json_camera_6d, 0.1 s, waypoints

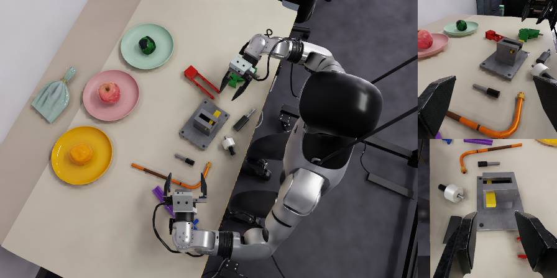R 58 -140 946, -53 81 23, -80 -57 16, 40. L -64 106 858, 0 -88 48, 100 1 1, 82. Camera 972, 0 -30 -96
{"right": {"position": [0.058, -0.140, 0.946], "rotation": [-0.267, 0.102, -0.958, -0.802, -0.575, 0.162], "gripper": 0.040}, "left": {"position": [-0.064, 0.106, 0.858], "rotation": [0.011, -0.479, -0.878, 1.000, 0.006, 0.009], "gripper": 0.082}}

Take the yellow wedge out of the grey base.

{"right": {"position": [0.051, -0.128, 0.944], "rotation": [-0.272, 0.144, -0.952, -0.819, -0.554, 0.150], "gripper": 0.040}, "left": {"position": [-0.064, 0.106, 0.858], "rotation": [0.011, -0.479, -0.878, 1.000, 0.006, 0.009], "gripper": 0.082}}
